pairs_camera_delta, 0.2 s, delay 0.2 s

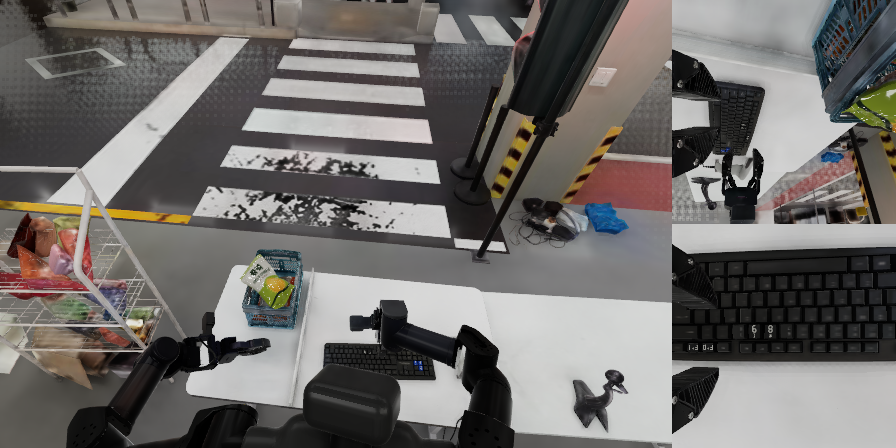R 169 469 1287, -2 66 75, 1 -75 66, 53. L -248 421 1143, 78 12 61, 53 -63 -57, 24. Camera 1332, 2 -69 -72

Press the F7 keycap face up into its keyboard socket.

R: position x=+51 y=-6 z=-23 rotation rx=+0.0 ry=+0.3 rz=+0.1 grip=+43 | L: grip=-1
